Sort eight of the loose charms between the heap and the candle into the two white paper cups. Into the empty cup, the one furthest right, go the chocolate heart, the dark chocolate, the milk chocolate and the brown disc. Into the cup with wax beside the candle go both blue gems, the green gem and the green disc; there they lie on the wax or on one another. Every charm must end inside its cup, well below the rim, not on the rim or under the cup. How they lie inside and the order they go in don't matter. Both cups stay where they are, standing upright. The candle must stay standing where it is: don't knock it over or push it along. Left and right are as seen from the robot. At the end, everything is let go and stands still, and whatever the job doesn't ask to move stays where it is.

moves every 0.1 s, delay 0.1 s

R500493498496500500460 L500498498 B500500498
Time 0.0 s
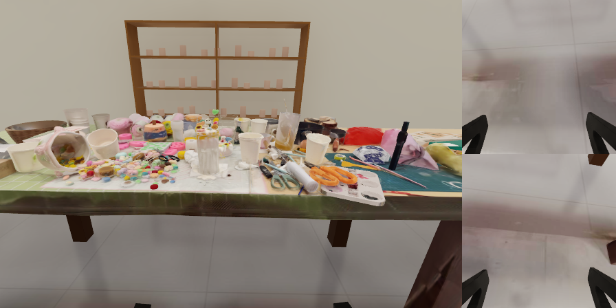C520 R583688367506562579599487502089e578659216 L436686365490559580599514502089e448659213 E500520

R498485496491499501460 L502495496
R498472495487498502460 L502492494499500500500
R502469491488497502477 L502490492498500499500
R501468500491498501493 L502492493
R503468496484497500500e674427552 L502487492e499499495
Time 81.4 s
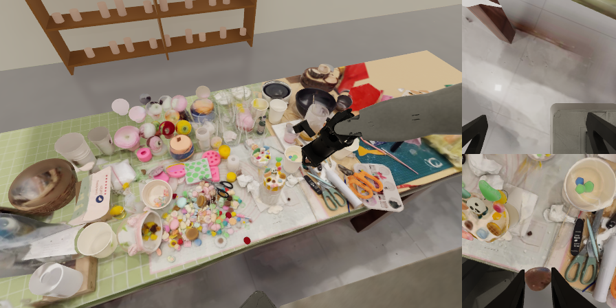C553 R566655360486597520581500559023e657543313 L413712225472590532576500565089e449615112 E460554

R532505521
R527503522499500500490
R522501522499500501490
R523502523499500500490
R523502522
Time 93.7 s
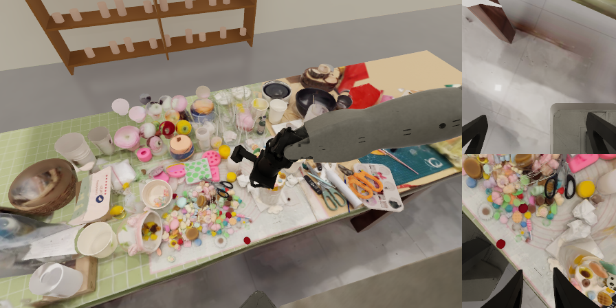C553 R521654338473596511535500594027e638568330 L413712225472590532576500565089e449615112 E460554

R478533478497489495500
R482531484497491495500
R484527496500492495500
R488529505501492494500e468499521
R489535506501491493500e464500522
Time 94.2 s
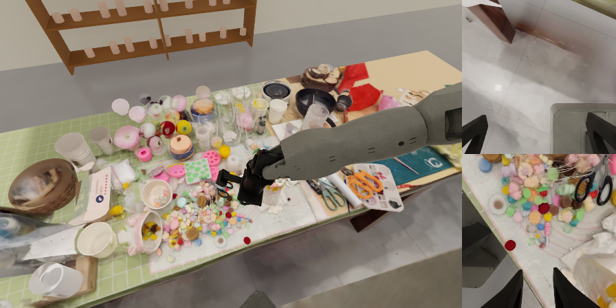C553 R513669330480598504519500598027e625581335 L413712225472590532576500565089e449615112 E460554

R489540504500491493500e461504521
R490542504500490492500e460506519
R491541507501491492500e460507517
R490536508501492493500
R489528506500493495500
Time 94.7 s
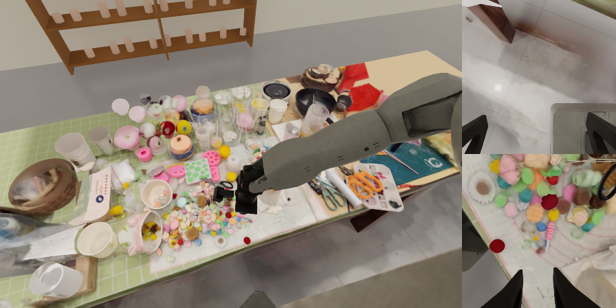C553 R514689329493600501506500600027e612583341 L413712225472590532576500565089e449615112 E460554

R491522505500495497500
R494517504501497497500
R497515501
R497513500
R497511500
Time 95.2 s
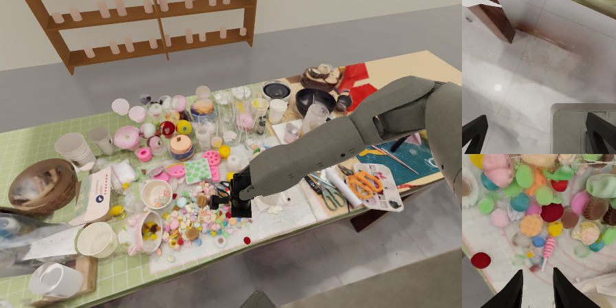C553 R512700331499600501500499600027e602587344 L413712225472590532576500565089e449615112 E460554

R499509500500499500500e501511494
R500507498e503511493
R503509496
R504509497
R500507499
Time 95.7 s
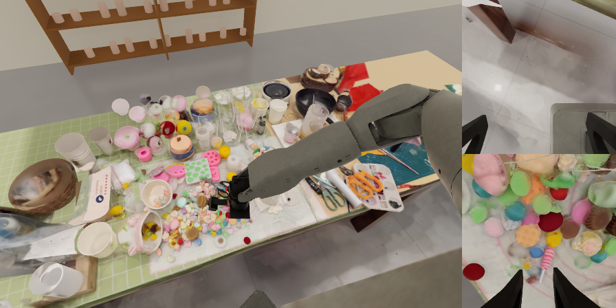C553 R511704331499600501499499600027e601590342 L413712225472590532576500565089e449615112 E460554

R499507499
R499504498e501508495
R500502498e503506495
R502502497
R502501498
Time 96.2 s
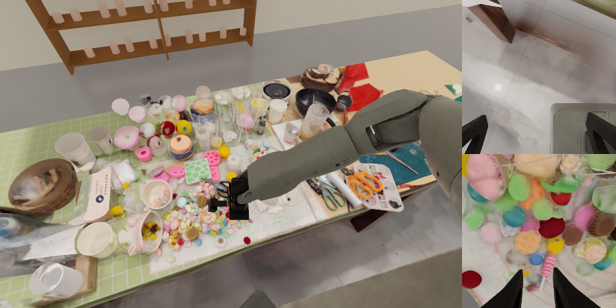C553 R510706331498600501499499600027e601593341 L413712225472590532576500565089e449615112 E460554

hold
hold
R504506500499500499492
R507513500499499499492
R505517500500499500486
R501516497500500500488e499512493
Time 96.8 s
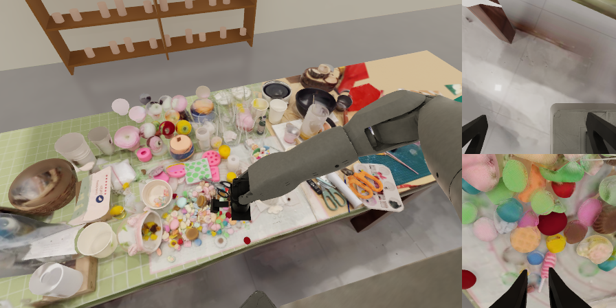C553 R512709332500600500499500600016e601593340 L413712225472590532576500565089e449615112 E460554

R497512497500500500492e499513492
R499510495
R502506495
hold
R503501496
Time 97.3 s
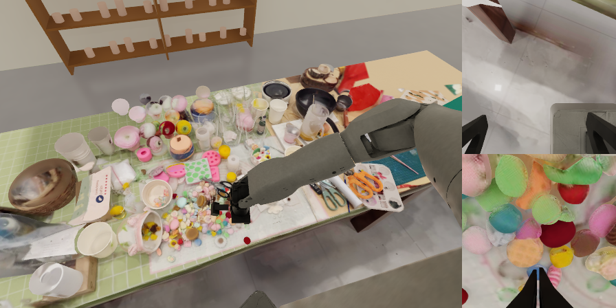C553 R512713331500600501499499600002e601597338 L413712225472590532576500565089e449615112 E460554

R506501492
R507501489
R508501486
R508501487
R507502487
R505502491
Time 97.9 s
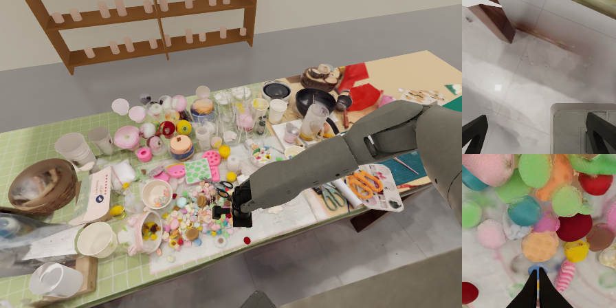C553 R513713328499600502498498600002e602597338 L413712225472590532576500565089e449615112 E460554

R504501494
R504494495
R503487495
R499477501
R493469507
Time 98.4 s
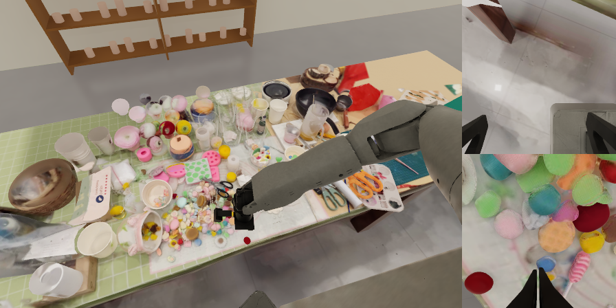C553 R515712324500600499498501600002e603597338 L413712225472590532576500565089e449615112 E460554

R489477513
R488489513
R495501507
R502508499
R500505497e502507495
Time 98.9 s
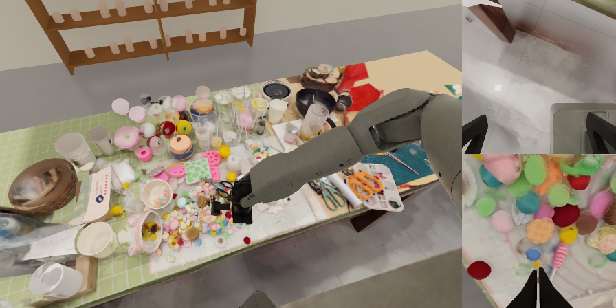C553 R513706328500600501499499600002e603592341 L413712225472590532576500565089e449615112 E460554

R498501498e503506496
R499500498
hold
R499498501
R499498501
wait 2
R500502499500500501525
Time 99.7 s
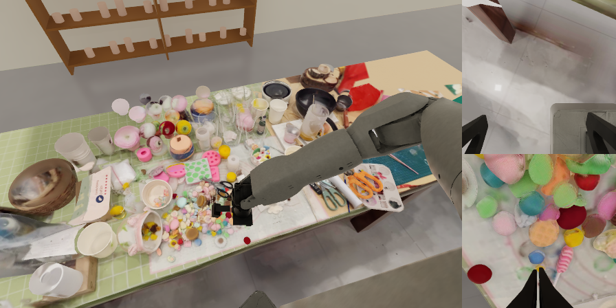C553 R513707327500600500499500600002e603594340 L413712225472590532576500565089e449615112 E460554

R500506499500500501525
R500510499500500501515
R500510498
R500509497
R499508497e501509494
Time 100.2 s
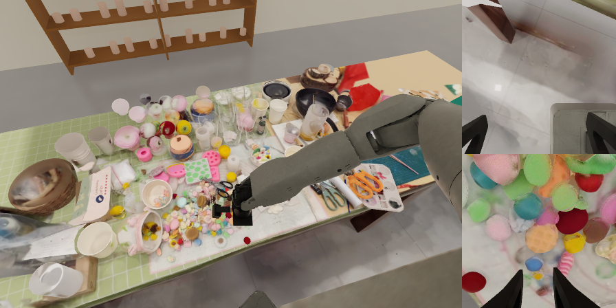C553 R513711328499600501499499600027e602595339 L413712225472590532576500565089e449615112 E460554

R499506499e502508494
R502507496
R503508496
R500506498
R499503498
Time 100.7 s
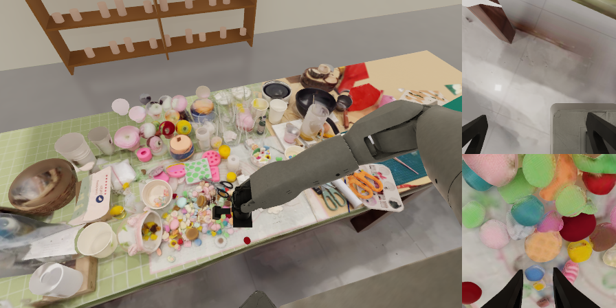C553 R513713328499600501499499600027e602597338 L413712225472590532576500565089e449615112 E460554

R499501498
hold
R499500498
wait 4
R500500499500500500492
R499500499499500500492
R499500499500500500485
R500500501501500500488
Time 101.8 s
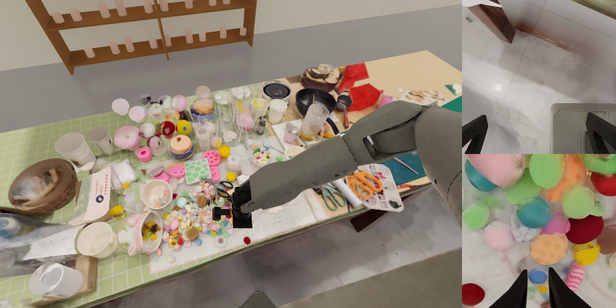C553 R513714327499600499499501600018e602598337 L413712225472590532576500565089e449615112 E460554

R500500502501500500489
R500500502501500500493
R500500502501500500493
R500500502501500500493
hold
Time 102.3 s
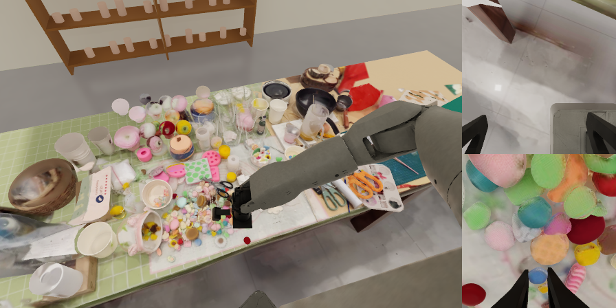C553 R513714326499600499499501600017e602598338 L413712225472590532576500565089e449615112 E460554

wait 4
R500500502
hold
hold
R500500502
R500500502
R500500502
hold
R500487502
R500475502
R503457504500501504490
R506444514501502508490
R512437523503503511490
